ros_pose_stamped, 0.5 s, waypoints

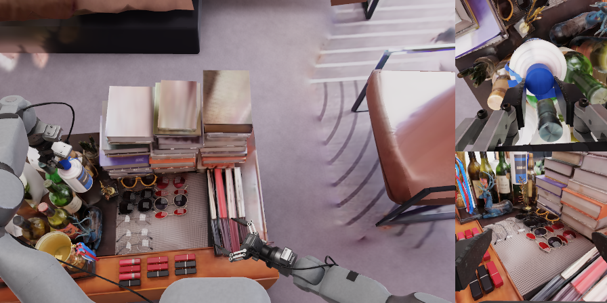R 343 -6 221, 49 85 -20, 87 -50 0, 100. L 544 516 307, -1 -2 -100, -98 22 1, 28. Camera 40 -12 1480, 42 -1 -91, 0 -100 1
right_pose: {position: {x: 0.3428, y: -0.0064, z: 0.2210}, orientation: {x: -0.670, y: -0.390, z: -0.547, w: 0.316}}
right_gripper: {position: 0.1003}
left_pose: {position: {x: 0.5439, y: 0.5158, z: 0.3071}, orientation: {x: 0.625, y: -0.781, z: 0.005, w: 0.010}}
left_gripper: {position: 0.0282}

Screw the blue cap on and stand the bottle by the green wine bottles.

right_pose: {position: {x: 0.3435, y: -0.0063, z: 0.2214}, orientation: {x: -0.672, y: -0.387, z: -0.545, w: 0.317}}
right_gripper: {position: 0.1004}
left_pose: {position: {x: 0.5427, y: 0.5140, z: 0.2361}, orientation: {x: 0.620, y: -0.785, z: -0.001, w: -0.001}}
left_gripper: {position: 0.0185}
